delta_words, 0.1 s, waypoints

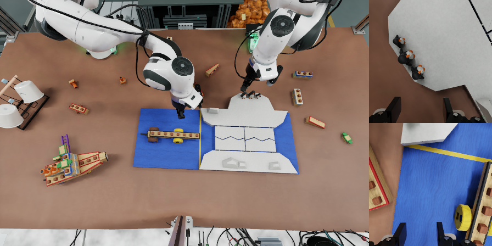R -40 820 345, -6 100 -2, 17 -1 -99, 43. L 287 763 461, 0 100 0, -56 0 -83, 58. Camera 936, -2 94 33, 100 2 0

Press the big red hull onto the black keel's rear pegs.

R right 20 up 4 away 90 tipaway 1 ccw 8 tipright 1 close 9 L up 1 tipaway 0 open 1
